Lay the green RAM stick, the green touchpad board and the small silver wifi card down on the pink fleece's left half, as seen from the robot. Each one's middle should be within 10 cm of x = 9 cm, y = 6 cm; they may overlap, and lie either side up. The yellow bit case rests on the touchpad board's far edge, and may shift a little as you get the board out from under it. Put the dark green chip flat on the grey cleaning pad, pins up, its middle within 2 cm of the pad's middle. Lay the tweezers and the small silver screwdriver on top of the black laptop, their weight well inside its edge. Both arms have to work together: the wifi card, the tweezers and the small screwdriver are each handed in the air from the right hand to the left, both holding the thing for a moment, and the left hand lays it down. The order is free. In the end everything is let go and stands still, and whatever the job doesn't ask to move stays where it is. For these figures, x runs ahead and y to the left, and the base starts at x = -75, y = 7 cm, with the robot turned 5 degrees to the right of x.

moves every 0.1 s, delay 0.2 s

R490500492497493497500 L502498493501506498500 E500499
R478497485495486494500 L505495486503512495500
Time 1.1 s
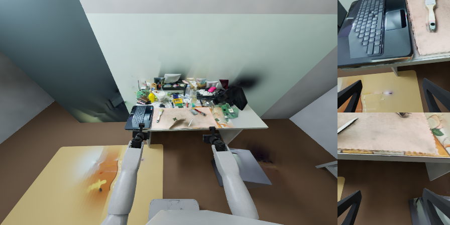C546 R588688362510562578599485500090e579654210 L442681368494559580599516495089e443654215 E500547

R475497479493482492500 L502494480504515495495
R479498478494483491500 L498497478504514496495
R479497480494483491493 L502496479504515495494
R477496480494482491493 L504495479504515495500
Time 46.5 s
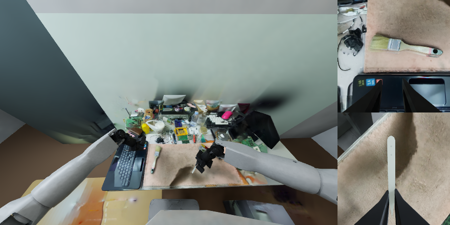C547 R543680297454586481434481572008e651600245 L456670320561579501500502400029e376616222 E500547

R484494507490509515493 L534496491500499482505
R483494507490508515493e494513495 L533495492500499482500
R483494507490508515493e493515495 L532496491499499483500
R482495505490509515493 L532496491499499483500
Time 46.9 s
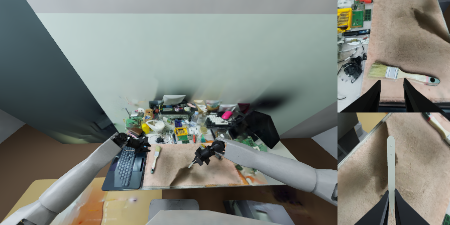C547 R536676301434571477448478582008e649603244 L469667317578562501501502400033e382623218 E500547

R483496504489509515493 L533495492500499482500
R484495506490508515493 L533495493500499482505
R483493509491509516493 L533495493499499483505
R482492509491509516493 L532494493499499483500
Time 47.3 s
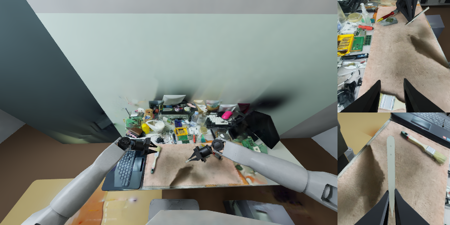C547 R530674302419554477461480590008e647607243 L480665315590544502501502400035e389629215 E500547

R482494507490508516493 L532494494500498482500
R483495507490508515493 L532495493499498482500
R482493508490509515493 L533495493499499482500
R482492508490509516493 L532494493499499482505
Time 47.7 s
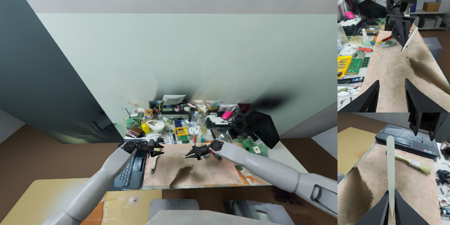C547 R523670306407532482477485596008e643613242 L492662313598522503503501400037e398637212 E500547

R482493507490508516493 L532494493499499483505
R484495506491508514493 L532497494499499489500
R486496505492507512493 L528501497499500496500
R489496505494505510493e487516492 L522500501
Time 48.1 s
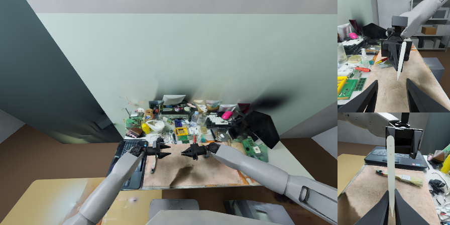C547 R516667310401507492492496600008e637620240 L505660311600500504504499400042e409643209 E500547

R494498503497503506493e491511494 L512500502
R497500499 L509499503
R499502497 L509499503
L510500502
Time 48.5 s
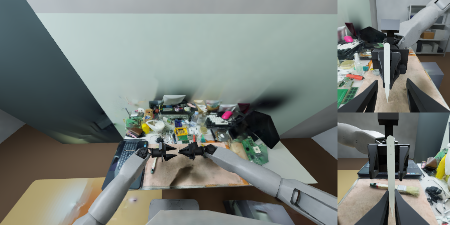C547 R513665311400500496496499600008e634623238 L511660310600500504504499400042e414645210 E500547

L510500501
L507500501
L506500502
L507501502
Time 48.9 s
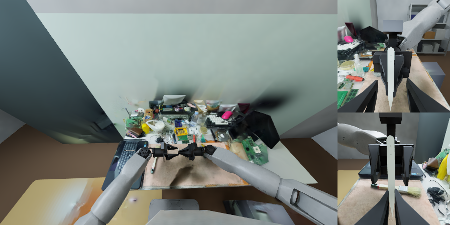C547 R513665311400499496496499600008e634624238 L514660310600500504504499400042e415646210 E500547

L508500501
L506500501
L503500501
hold
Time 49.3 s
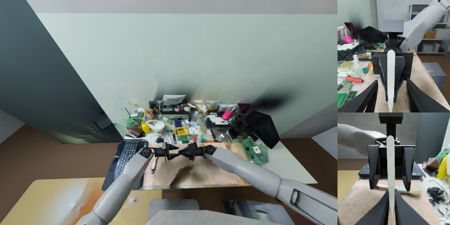C547 R513665311400499496496499600008e634623238 L516660311600500504504499400042e416646211 E500547

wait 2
L500498501
L499496502
L499496502500500500460
L499497501500500500460
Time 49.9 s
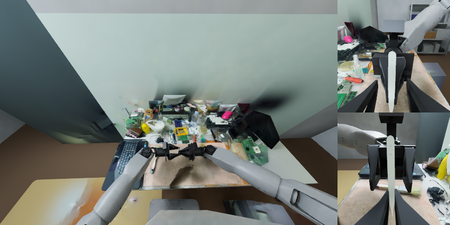C547 R513666311400499496496499600008e634623238 L516660311600500504504499400042e417646211 E500547

L500498500500500500472
L500498500500500500492
L499498500500500499493
L499499500500500499493
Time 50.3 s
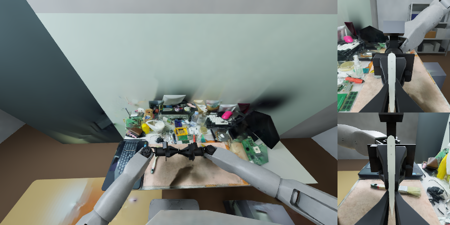C547 R513666311400499497497499600008e634623238 L516659311600501504504499400008e417646211 E500547

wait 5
R500499500500500500523 L500500501
R500499501500500500523 L500501501
R515501503501499499520 L488504499502502503493
R530501505502498497500 L475507498503503506493
R533502507502499497500 L473506499504503506493
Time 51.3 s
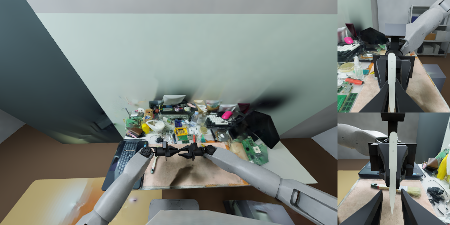C547 R514665310400499495495498600030e635622238 L516659311600499503503498400008e415646211 E500547

R523505511505496494500 L470508500507505510493
R509504513509492492500 L471511495509509514493
R501501516512490491507 L469511495511511516493
R500499516512490491507 L466509497512511516493
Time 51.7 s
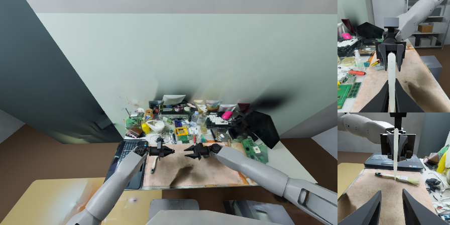C547 R525669313401509488487492599030e638619240 L505662310599510496495505400008e407642213 E500547

R501501515511490491508 L465510498512511516493
R503504515510490490505 L466510497512511516493
R503503515511490490506 L467510497511511516493
R502502515511490491500 L467510496511511516493
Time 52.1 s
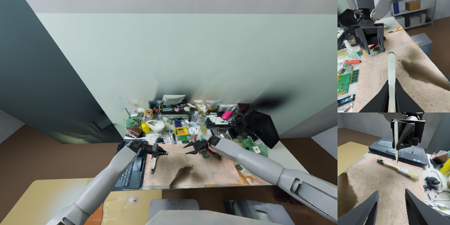C547 R526671317407526475470479593040e636617248 L492665308594531484478517404008e397636218 E500547

R501501514511490491506 L466510497511511516493
R501503514511490491500 L465510497511511516493
R501502513511490491506e491499515 L465510497511511516493
R501502514511490491500 L465510497512511516493
